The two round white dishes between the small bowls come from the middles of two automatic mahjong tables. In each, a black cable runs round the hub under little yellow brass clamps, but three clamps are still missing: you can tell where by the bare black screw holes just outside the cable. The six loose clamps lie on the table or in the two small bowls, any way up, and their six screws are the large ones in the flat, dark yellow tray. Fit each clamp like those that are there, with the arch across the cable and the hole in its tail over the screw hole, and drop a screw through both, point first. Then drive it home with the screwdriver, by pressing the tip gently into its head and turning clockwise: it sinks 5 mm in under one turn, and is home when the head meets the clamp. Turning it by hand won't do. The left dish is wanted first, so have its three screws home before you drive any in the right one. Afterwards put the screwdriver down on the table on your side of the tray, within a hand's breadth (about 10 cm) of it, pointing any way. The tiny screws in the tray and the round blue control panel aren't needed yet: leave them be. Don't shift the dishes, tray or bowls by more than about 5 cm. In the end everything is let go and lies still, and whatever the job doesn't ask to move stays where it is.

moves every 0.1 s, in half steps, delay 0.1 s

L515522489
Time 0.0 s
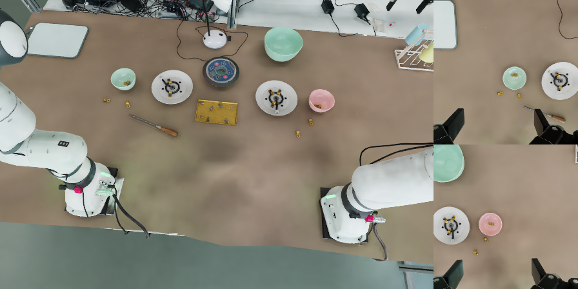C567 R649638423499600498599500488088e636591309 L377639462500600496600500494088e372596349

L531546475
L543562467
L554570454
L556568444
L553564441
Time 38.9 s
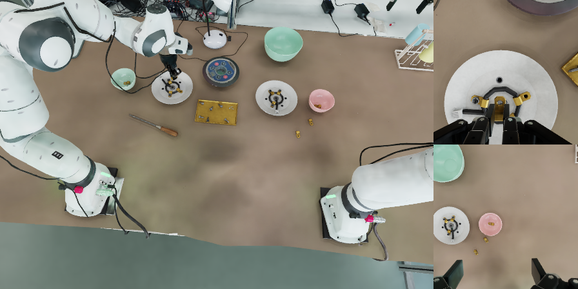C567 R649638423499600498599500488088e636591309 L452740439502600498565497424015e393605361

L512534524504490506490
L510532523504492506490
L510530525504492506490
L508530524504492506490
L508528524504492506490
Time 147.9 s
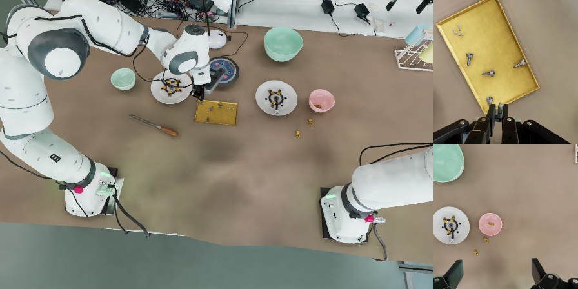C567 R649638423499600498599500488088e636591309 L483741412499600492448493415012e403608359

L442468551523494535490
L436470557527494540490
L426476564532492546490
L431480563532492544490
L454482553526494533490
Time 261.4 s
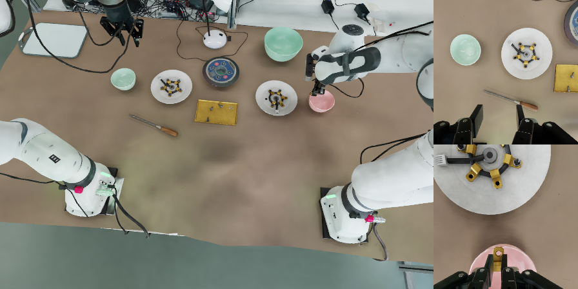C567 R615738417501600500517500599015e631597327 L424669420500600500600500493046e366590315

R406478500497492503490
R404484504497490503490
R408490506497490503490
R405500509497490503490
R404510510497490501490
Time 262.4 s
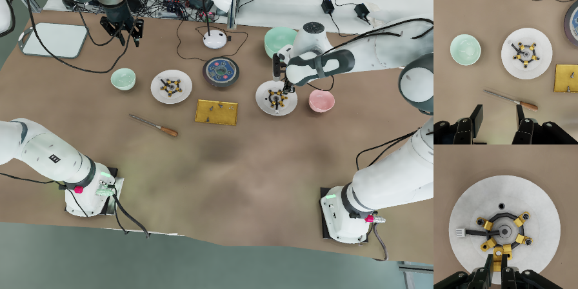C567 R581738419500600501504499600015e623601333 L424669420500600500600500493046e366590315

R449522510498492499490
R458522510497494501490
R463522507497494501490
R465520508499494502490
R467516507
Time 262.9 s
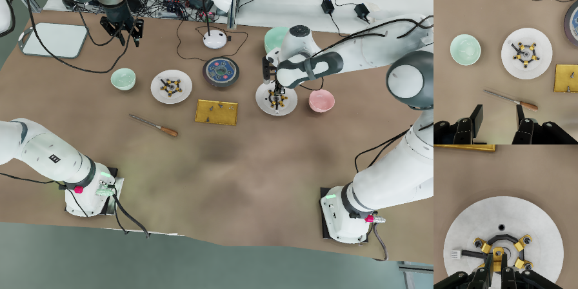C567 R573743420501600500499500600015e620604338 L424669420500600500600500493046e366590315

R470512506499496502490
R472510506499496502490
R472510506
R474510507502496501490
R474510505
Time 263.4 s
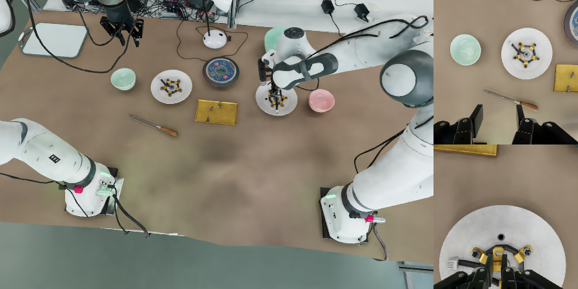C567 R570746420501600499496501600015e618606341 L424669420500600500600500493046e366590315

R479506505
R483502504
R487498506
R491498507
R491498507
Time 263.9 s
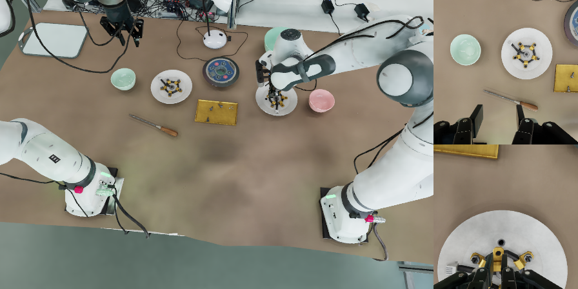C567 R568747420502600499496501600015e617607342 L424669420500600500600500493046e366590315

R492498505
R492498505
R492500503
R494500500
R496502499
hold
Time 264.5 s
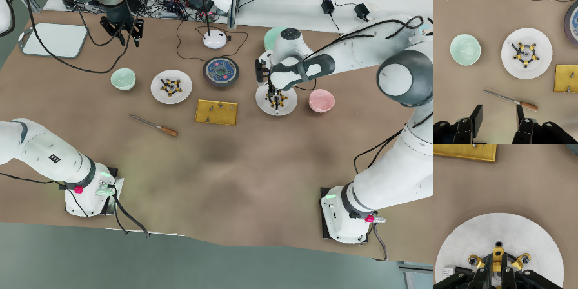C567 R567747421501600500495500600015e617608342 L424669420500600500600500493046e366590315

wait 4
R500504500
R500510500
R500516500
R500520500499500502490
R502516501
R502510501
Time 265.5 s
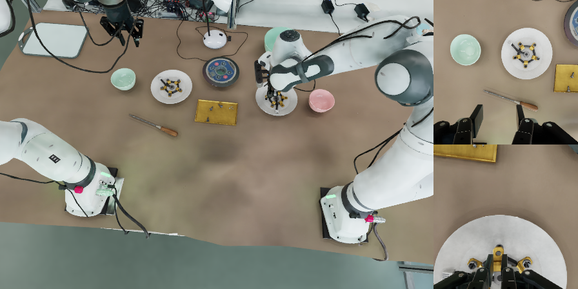C567 R566749421500600500495500600015e617608343 L424669420500600500600500493046e366590315

R504504501
R501500503
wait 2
R502502501
R503506499
R501510498
R501512498
R500514500
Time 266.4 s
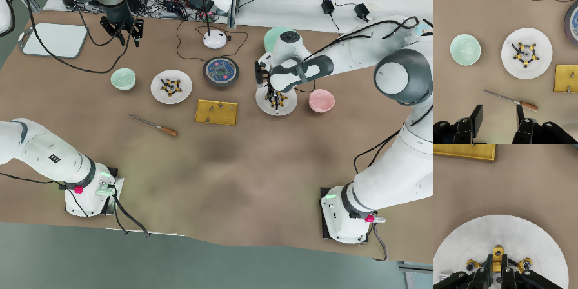C567 R567750421500600500496500600015e617609344 L424669420500600500600500493046e366590315

R500514500
R500510500
R502506501
hold
hold
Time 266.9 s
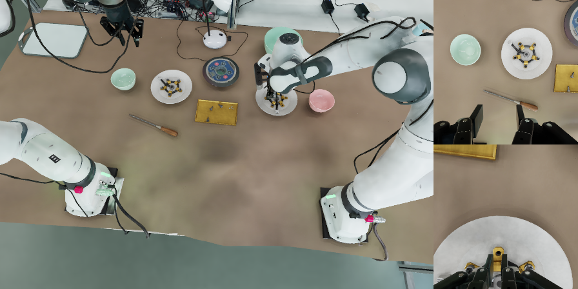C567 R567752421500600500495500600015e617610345 L424669420500600500600500493046e366590315

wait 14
R500500500500500500514
R500500500500500500511
R500498500500500500511
hold
R498492499
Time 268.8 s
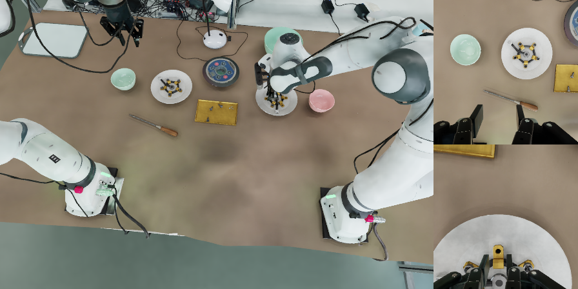C567 R567752421500600500495500600026e617610345 L424669420500600500600500493046e366590315

R496484499
R496466499
R498450499
R500452496
R502458490
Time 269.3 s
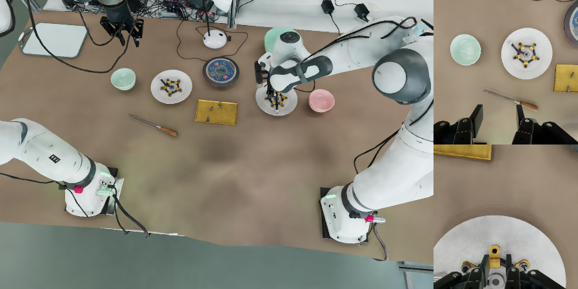C567 R566750423499600501495499600025e617610345 L424669420500600500600500493046e366590315

R502470484
R503478482
R503482480
R503484480
R502484484
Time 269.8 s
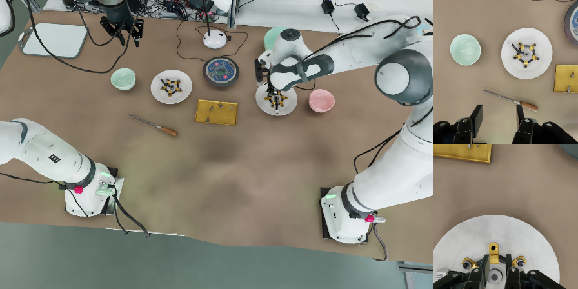C567 R566748423500600502495498600025e617608343 L424669420500600500600500493046e366590315

R502486488
R504492491
R505498493
R505502493
R501504496
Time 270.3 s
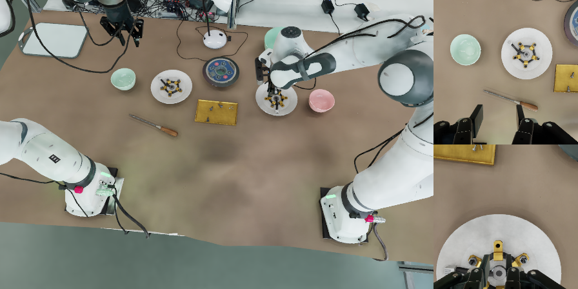C567 R567745421500600500496500600025e618607342 L424669420500600500600500493046e366590315

hold
hold
R497500503
hold
hold
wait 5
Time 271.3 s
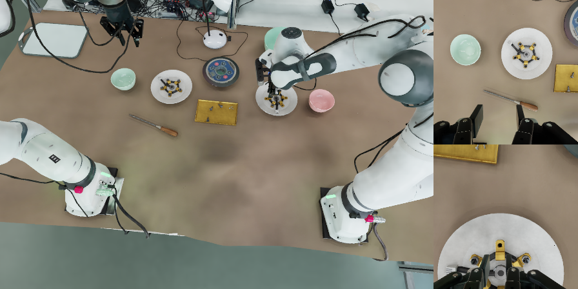C567 R567746421500600500495500600025e618607342 L424669420500600500600500493046e366590315

hold
hold
R484492498506512507500
R465484495514524514500
R444480489518536520500
R429480479519542522500
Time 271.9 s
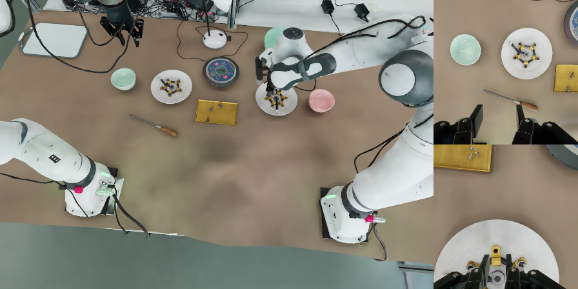C567 R563745422494600504501496600025e618607341 L424669420500600500600500493046e366590315

R414484473517542524500
R406488471515540523500
R428492477511532517500
R429498479508532518500
R427502485508532518500
